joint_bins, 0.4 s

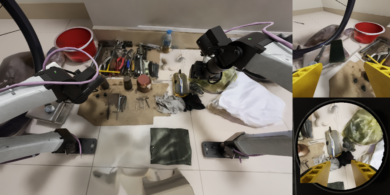R joints 31 85 77 -62 15 36, 299 -228 193, 41 -5 -91, -13 -99 0, 49. L joints -37 70 51 -70 -65 -89, 238 368 207, 55 72 -42, 79 -61 0, 94. Camera -33 3 613, 46 2 -89, 3 -100 -1

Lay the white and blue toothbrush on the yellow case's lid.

128 127 128 128 128 128 136 128 127 128 129 129 129 255
